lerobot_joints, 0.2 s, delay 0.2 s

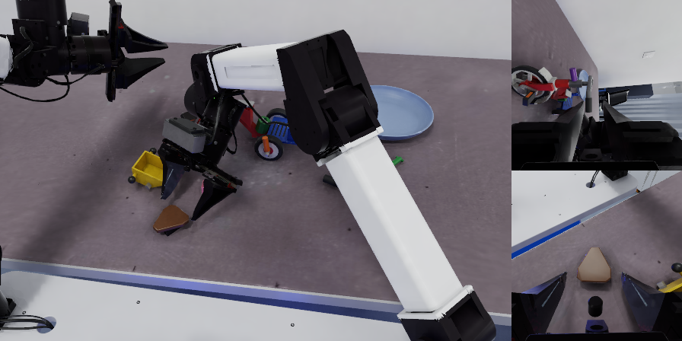R joints 45 142 119 -79 -41 -105, 225 89 32, -60 35 -72, 54 84 -5, 74. L joints -4 82 47 18 45 -65, 394 154 213, 62 -75 -22, -1 -29 96, 26. Camera -250 -122 550, 74 13 -66, 17 -99 -1
{"right_j1.pos": 44.9, "right_j2.pos": 142.4, "right_j3.pos": 119.2, "right_j4.pos": -79.4, "right_j5.pos": -41.0, "right_j6.pos": -105.3, "right_grip.pos": 84, "left_j1.pos": -3.8, "left_j2.pos": 82.3, "left_j3.pos": 47.0, "left_j4.pos": 17.5, "left_j5.pos": 45.4, "left_j6.pos": -64.8, "left_grip.pos": 30}

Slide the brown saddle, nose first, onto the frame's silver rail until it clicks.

{"right_j1.pos": 45.8, "right_j2.pos": 142.3, "right_j3.pos": 116.5, "right_j4.pos": -75.5, "right_j5.pos": -41.2, "right_j6.pos": -103.3, "right_grip.pos": 84, "left_j1.pos": -3.8, "left_j2.pos": 82.3, "left_j3.pos": 47.0, "left_j4.pos": 17.5, "left_j5.pos": 45.4, "left_j6.pos": -64.8, "left_grip.pos": 31}
